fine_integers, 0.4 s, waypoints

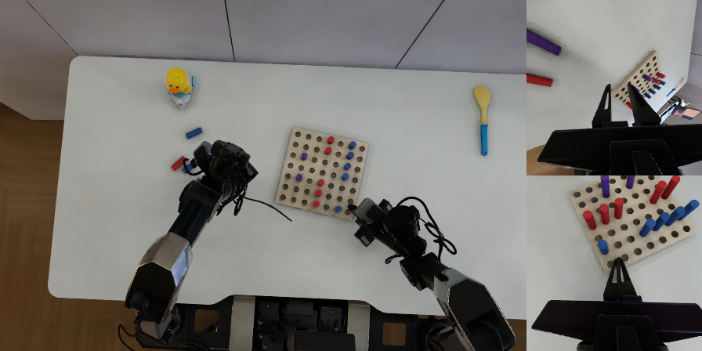R 294 -99 27, 46 62 -64, 81 -59 1, 0. L 347 156 84, 32 -32 -89, 63 -63 45, 30. Camera 177 103 1302, 14 1 -99, 7 -100 0
29435,-9884,2695,-22686,-11575,-10693,0,34739,15560,8431,24948,10290,2535,3019

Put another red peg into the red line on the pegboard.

29431,-9889,2700,-22686,-11575,-10693,0,29910,23693,6347,20287,16909,-2428,3048
